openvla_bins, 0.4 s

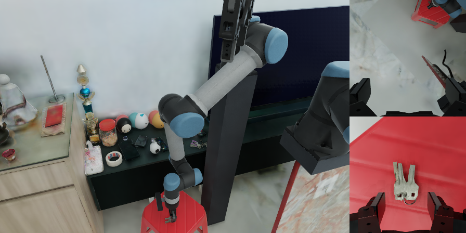R -15 532 1260, 0 81 59, -19 -58 79, 48. L 109 -124 434, 0 81 58, 42 -53 74, 85. Camera 1212, 0 -81 -59

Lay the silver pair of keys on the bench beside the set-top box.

128 132 130 128 128 128 144 128 128 128 128 128 128 255
